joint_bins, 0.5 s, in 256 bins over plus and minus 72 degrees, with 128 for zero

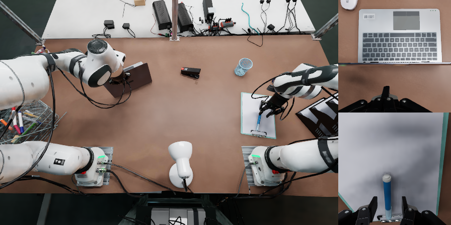R joints 3 3 -16 -156 7 133 3, 268 -572 50, -40 16 -90, -37 -93 0, 45. L joints -10 -8 -17 -144 9 143 -61, 435 328 193, 15 8 -98, 45 -89 0, 0. Camera -11 34 933, 32 2 -95, 0 -100 -2

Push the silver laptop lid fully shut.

129 132 131 124 133 135 127 128 133 136 131 136 131 128 133 0
